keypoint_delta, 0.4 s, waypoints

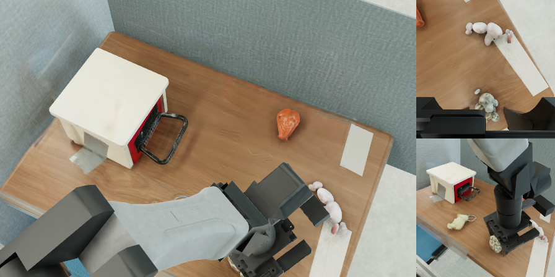R 57 824 224, 27 95 17, 55 -1 -83, 74. Camera 846, 0 88 47, 100 0 0

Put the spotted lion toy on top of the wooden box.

R499503500502499500502500500
